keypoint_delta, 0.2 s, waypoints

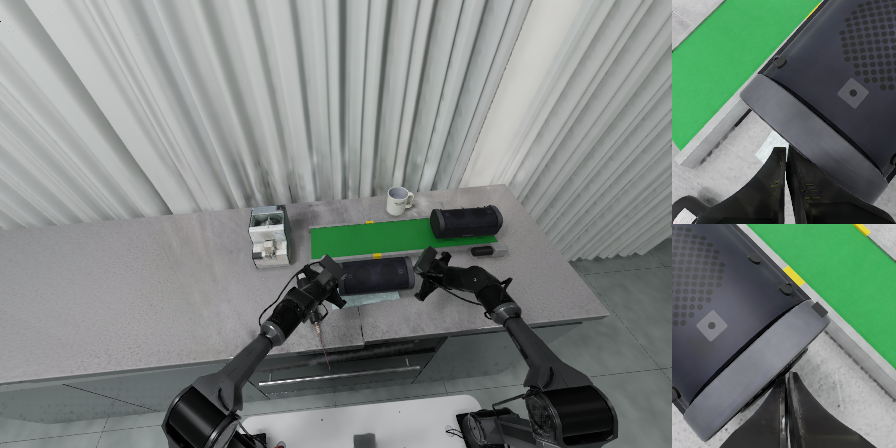R 219 702 436, -44 70 57, 61 -24 76, 0. L -32 706 415, 33 67 67, 71 29 -64, 0. Camera 827, -3 74 67, 100 3 0

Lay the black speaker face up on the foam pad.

R495519498496505485495508486 L513502495510490503510490503
